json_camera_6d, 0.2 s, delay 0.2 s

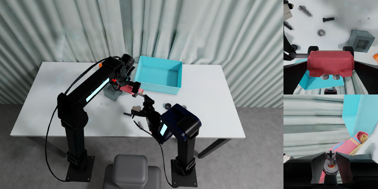R 23 16 925, -22 -79 57, -4 59 80, 21. L -84 -38 899, 10 31 95, -91 -36 21, 93. Camera 1003, 2 -54 -84
{"right": {"position": [0.023, 0.016, 0.925], "rotation": [0.974, -0.158, 0.160, -0.036, 0.595, 0.803], "gripper": 0.021}, "left": {"position": [-0.084, -0.038, 0.899], "rotation": [-0.405, 0.881, -0.245, -0.910, -0.360, 0.209], "gripper": 0.093}}

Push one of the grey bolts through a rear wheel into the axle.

{"right": {"position": [0.029, 0.018, 0.922], "rotation": [0.975, -0.153, 0.160, -0.039, 0.592, 0.805], "gripper": 0.000}, "left": {"position": [-0.085, -0.041, 0.900], "rotation": [-0.406, 0.883, -0.237, -0.909, -0.364, 0.202], "gripper": 0.053}}
